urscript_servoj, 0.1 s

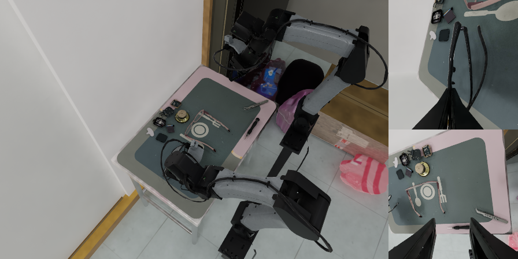R joints 9 78 77 -70 -8 24, 283 -162 198, 30 19 -94, -20 -95 -26, 46. L joints 5 65 27 -8 18 76, 304 201 78, 68 -25 -69, -73 -29 -62, 5. Camera 26 499 970, 28 -43 -86, -83 -55 0
servoj([0.1573, 1.3579, 1.3391, -1.2169, -0.1405, 0.4196]) # right
rq_move(135) # right
servoj([0.0792, 1.1396, 0.4687, -0.1382, 0.3085, 1.3281]) # left
rq_move(242) # left

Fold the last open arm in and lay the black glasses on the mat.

servoj([0.1568, 1.3058, 1.2728, -1.2283, -0.1901, 0.3624]) # right
rq_move(133) # right
servoj([0.1449, 1.0978, 0.3370, 0.0290, 0.3344, 1.4376]) # left
rq_move(255) # left
